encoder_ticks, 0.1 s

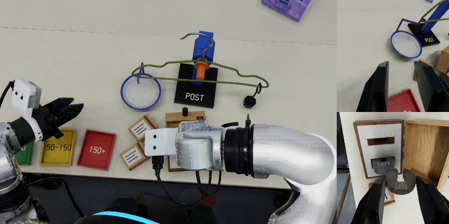R joints -105 -29 91 -19 64 72 20, 256 -13 87, 22 -1 -97, 93 31 21, 34. L joints -6 31 43 -37 -1 83 -72, 256 244 132, 79 -44 -43, -29 -89 36, 29. Camera 82 -9 712, 34 10 -94, 27 -96 0
856,1717,3080,1828,2773,2871,2273,34,1979,2399,2542,1624,2031,2989,1233,29

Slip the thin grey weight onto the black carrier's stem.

947,1594,2997,1749,2825,2869,2142,23,1979,2399,2542,1624,2031,2989,1233,30
